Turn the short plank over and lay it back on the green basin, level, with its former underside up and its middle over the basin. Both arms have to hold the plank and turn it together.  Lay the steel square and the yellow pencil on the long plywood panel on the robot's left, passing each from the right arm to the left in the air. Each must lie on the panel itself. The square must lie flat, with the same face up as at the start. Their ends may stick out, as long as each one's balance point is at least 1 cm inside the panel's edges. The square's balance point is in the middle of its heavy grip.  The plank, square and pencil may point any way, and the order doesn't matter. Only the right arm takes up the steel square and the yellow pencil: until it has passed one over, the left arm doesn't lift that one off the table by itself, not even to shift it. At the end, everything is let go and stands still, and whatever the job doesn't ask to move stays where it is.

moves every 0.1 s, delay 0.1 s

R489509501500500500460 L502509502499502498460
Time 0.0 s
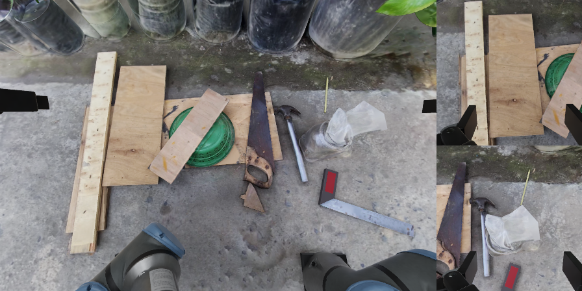C573 R602577290502589546600498500087 L422574291500588548600500499088

R478517502500500500460 L504517505497503497460
R459533504500500500460 L507533510493507492460
R450540507500500500471 L510542513491510490473
R441549510500500500485 L512553514487514484487
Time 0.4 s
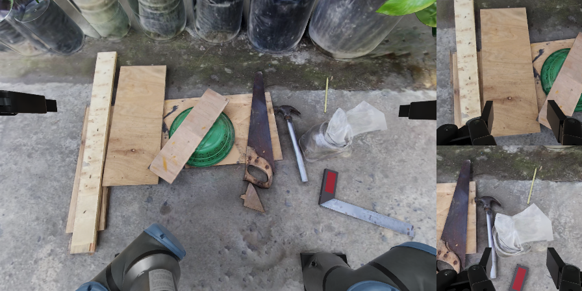C573 R593585291502589546600498500053 L424581293508590543600494494051

R442549513 L514556515485517482500
R441551516500500501500 L514557515482519479500
R443551518501501502500 L515554515482520479500
R443552521504506512500 L514552513481520478500
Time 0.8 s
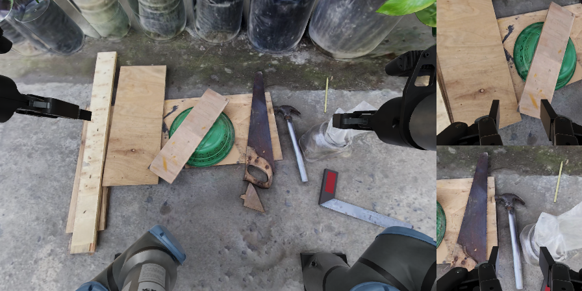C573 R572603296501589546600499500045 L429601299535591521592469477044

R444552523507511521500 L514551512481520478500
R445550526508515532500 L514551512481520478500
R447549527507515536500 L515551512481520478500
R452546527503513539500 L515552511481520479500
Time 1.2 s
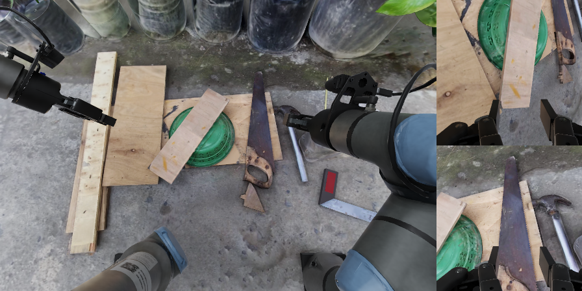C573 R552621305483582554596527488045 L434620303560579488573439468044

R456544527501511539500 L516554510482520478500
R457543530497509539500 L517555509483519480500
R455546532495508540500 L519556508484518480500
R455546536492505536500 L521550503486515485500
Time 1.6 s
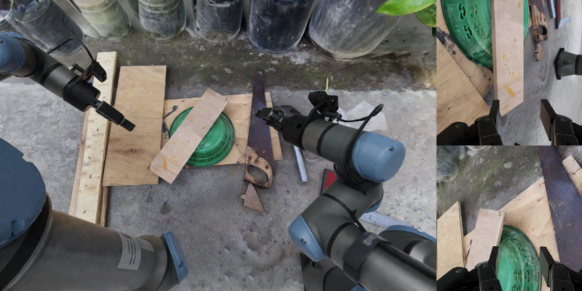C573 R535636316454566559569569477045 L439639306571555456546416470044

R455545537492503532500 L523545498489512487500
R464535532494501520500 L521530492494507493500
R472527524496500511500 L519519489497503496500
R486511513499500503500 L511507492
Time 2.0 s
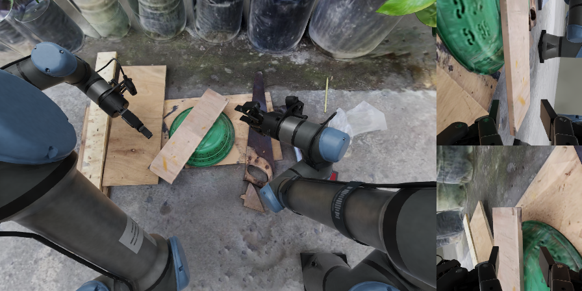C573 R520651328435551556540586468045 L447653305571538441529408476044

R493505506 L505502497
hold
hold
hold
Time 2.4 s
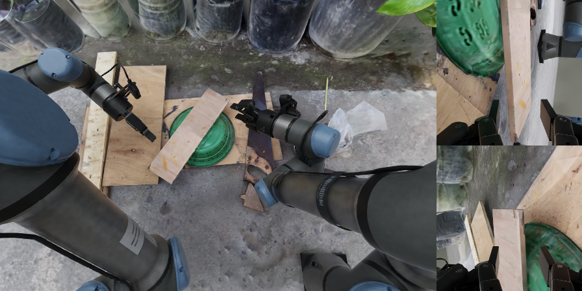C573 R517653330434550556538587468045 L449655304571537440529407476044

hold
R495505504500499500500 L504503495
R489509508 L508507490500499500500
R479516515500497500500 L515512483
R475519518 L519513481500498500500
R476518519 L520512482
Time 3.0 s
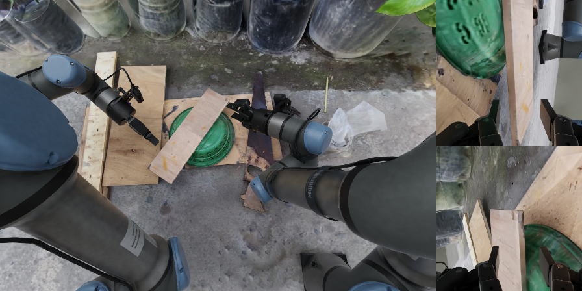C573 R513657334433550555539586468045 L452657300571538441529407476044

R479515516 L518509485
R484511512 L514507489
R487510510 L512506490
R493505506 L507504494
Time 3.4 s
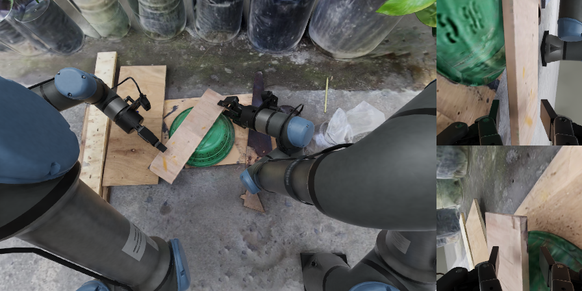C573 R506662339433550554539586468045 L458661295572538442529407477044

R497502503 L504502497
hold
hold
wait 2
R500499501500500500460 L500500500500500500460
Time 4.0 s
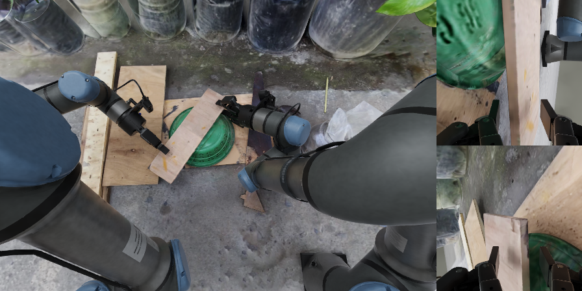C573 R505663340433550554539586468045 L459661294572538442529407477044

R500499500500500500460 L500500500500500500460
R500499500500500500460 L500500500500500500460
R500499500500500500470 L500500500500500500473
R500500500500500500478 L500500500500500500480
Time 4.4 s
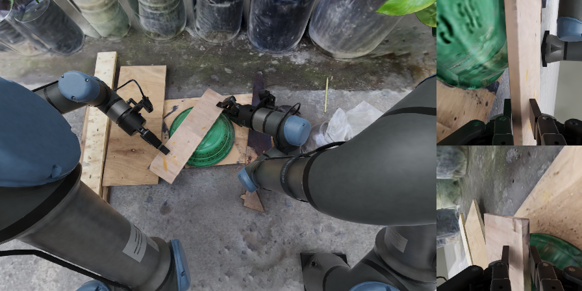C573 R505663340433550554539586468023 L459661294572538442529407477020

R500500500500500500478 L500500500500500500480
R500500500500500500478 L500500500500500500480
hold
R500492500501499502490 L500492500498500497490
R499484501503499503490 L500484499496500494490
R499475501504500505490 L500475500491500487490
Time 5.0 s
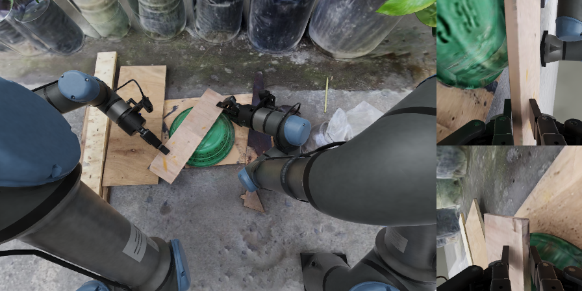C573 R505661340432549554538587469022 L460660293573535441528406478019

R499473501505500506490 L500474500487500483481
R500468500506500508490 L500468501484500480483
R500464500508500510490 L500464500484500480485
R500454500513500510490 L499464501493500485488
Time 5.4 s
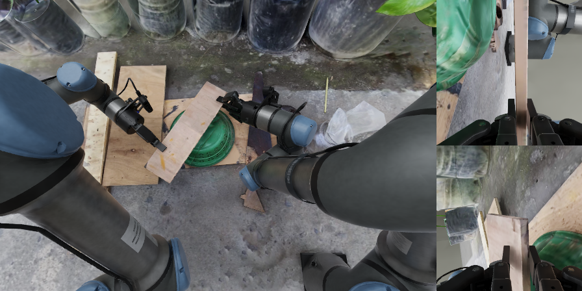C573 R504651340428540557531592475020 L460649293577510437508401494012

R500448500518499510481 L499468501502500489489
R499443500523498508484 L500474501510499492489
R498442500525497508485 L501477502511499490489
R497443499524497504486 L502482502513499489490
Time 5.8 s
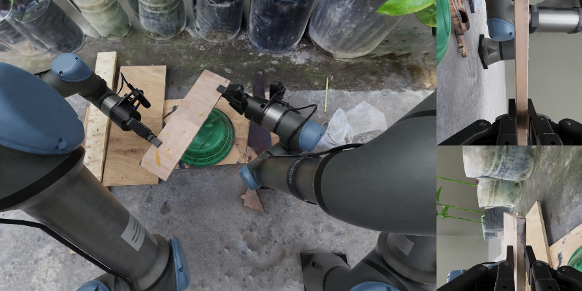C573 R504633340424517562520598497013 L460638293578500437493401492011

R497443497523496501488 L503485504514499488490
R495444496521497493489 L505490505516499487490
R494443495521497489489 L507493506517499486490
R491444492520498485489 L509496508520498484490
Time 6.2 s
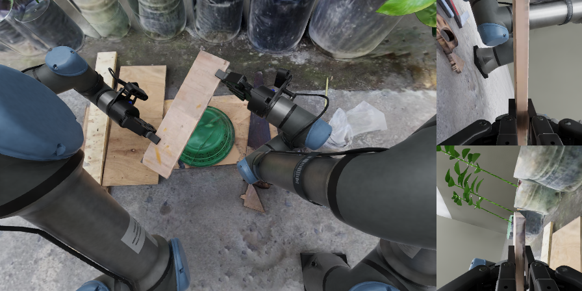C573 R503613339421501562522594525011 L461633295579499438478406474011

R490445490521498484490 L511498509521498484490
R487447487522497483490 L512499512522497483490
R486450486522497483490 L514500514521497483490
R485453484522496484490 L515499516522496483490
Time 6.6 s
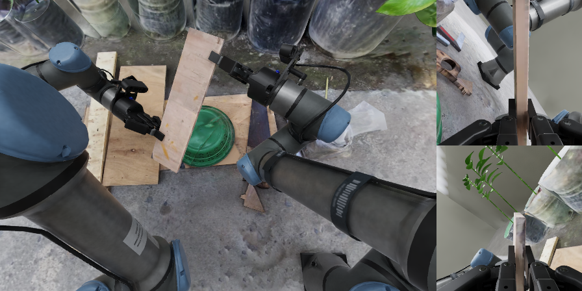C573 R499594336420502560538578549011 L465633298580499440462422451011

R484455482522496484490 L517498517522496483490
R483457480523496484490 L517494519522496484490
R482457478523496484490 L518492520522496484490
R482462477523496484490 L518491522523496485490
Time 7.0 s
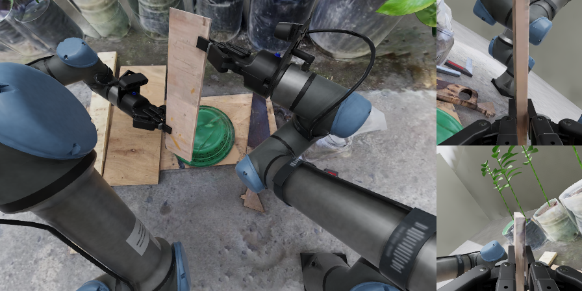C573 R494577330418502557549553569011 L471631304582498443451448430011

R482468476523495484490 L519492522523496484490
R483477475523495485490 L518494524523496485490
R484482474523495485490 L518495524523496485490
R485491473523495486490 L517497525523495486490
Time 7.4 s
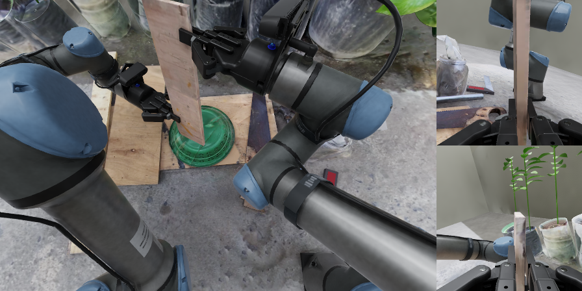C573 R488566321415502553552520583011 L477629312585498447448480417011

R485496472524495486490 L517498525523495486490
R486505471524495487490 L516501525524495486490
R487510471524496487490 L516502525524496487490
R489519472524496487490 L515504526524496487490
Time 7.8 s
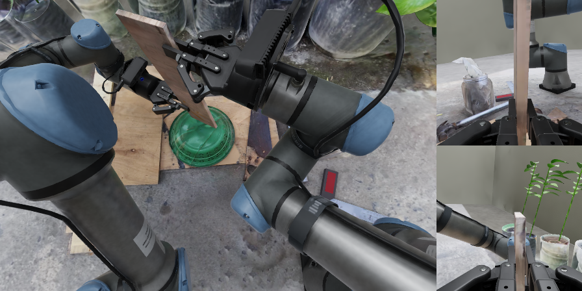C573 R483565311412502548547486587011 L483628321588498452453514413011

R490524472525496487490 L514505526524496487490
R491533472525496487490 L513508525524496487490
R492538473525496488490 L512510524525496488490
R493542475525496489490 L510508523525496489490
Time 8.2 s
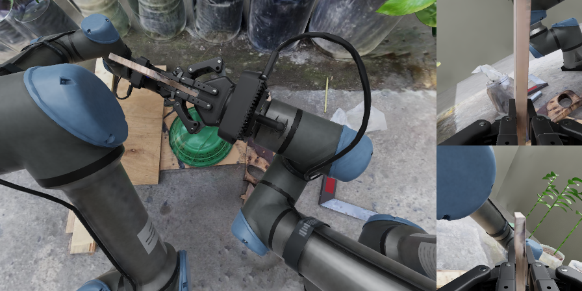C573 R479574301410502544538453580011 L488630330589497455462547420011

R494543476525496489490 L510506522525496489490
R495545477525497489490 L508503521525496489490
R496548478525497489490 L508502520525497489490
R497550481526497489490 L506500518526497489490
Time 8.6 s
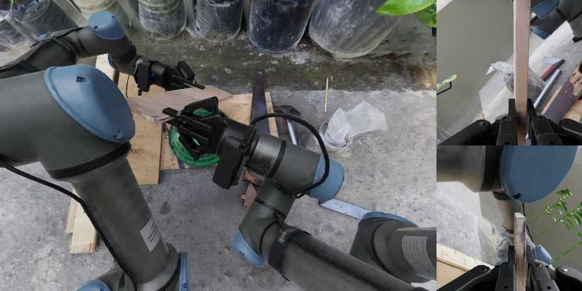C573 R477589292409501541527426562011 L492632338591498459474574438011

R497552483526497489490 L506501516525498490490
R498554486525498490490 L504502513524498490490
R498556488523498491490 L504504511523498491490
R499557491519497489490 L502508508521498492490
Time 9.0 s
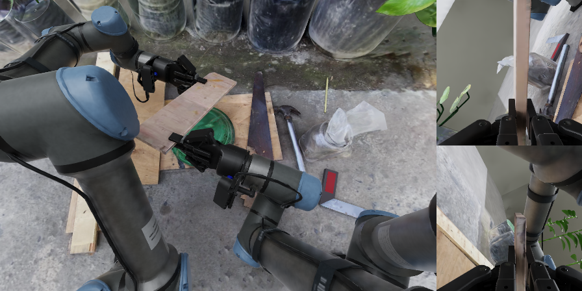C573 R476608286408501538514408536011 L494632343592499461486592464011

R499557493517497486490 L502511506520499493490
R500557495512496481490 L501516504517499494490
R500558496510497478490 L501520503516500494490
R501558497506498477490 L501525502513499495490
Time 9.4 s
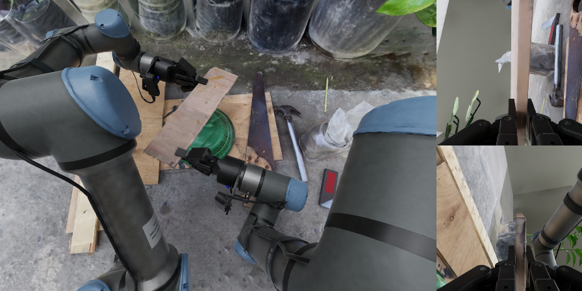C573 R476628284407511536495402517012 L494636345593500463495599487011

R500559498505499478488 L500528502512500495490
R500554499501499482487 L500535501510500504490
R500549499498499486486 L500540501509500513490
R500539499496499490485 L500538500508500521490
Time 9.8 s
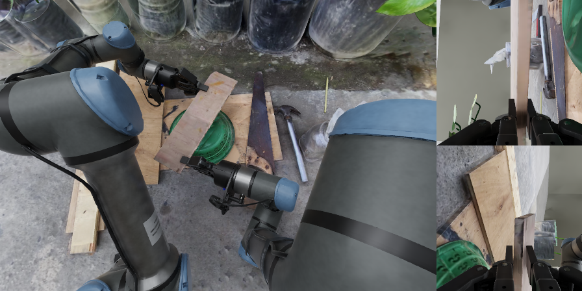C573 R476648284412532535470405512016 L495647346593505463496600502012

R500534499497500492483 L500532500508500521490
R500525500498500494482 L500525500506500515490
R500522500499500495481 L500522500504500509490
R500512500499500497480 L500512500501500503490
